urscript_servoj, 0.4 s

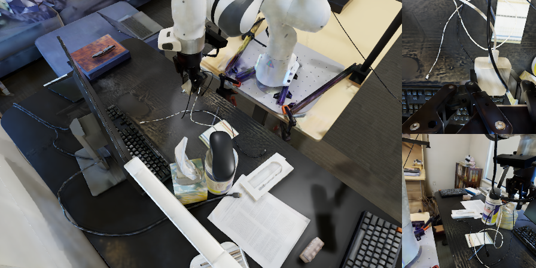R joints 6 -17 -20 -145 -8 131 -2, 425 -110 282, 2 -2 -100, 10 100 -2, 42. Camera 860 320 951, -40 -35 -85, -66 75 0
servoj([0.0969, -0.2945, -0.3444, -2.5323, -0.1316, 2.2889, -0.0385])
rq_move(134)

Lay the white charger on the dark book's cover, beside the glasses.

servoj([0.0309, -0.2882, -0.4121, -2.4121, -0.1544, 2.2180, -0.0721])
rq_move(248)
